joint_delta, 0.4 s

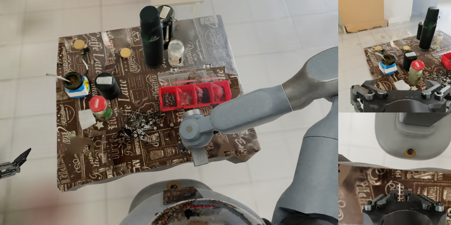R joints -148 -61 83 120 -20 0 -57, 267 -77 24, 0 0 -100, -11 99 0, 13. L joints 131 -51 -111 -123 -52 36 52, 298 443 305, 74 -33 -59, -40 -92 1, 103. Camera 118 20 962, 32 -4 -95, -12 -99 0

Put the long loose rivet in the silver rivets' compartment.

R490498495493491497505499
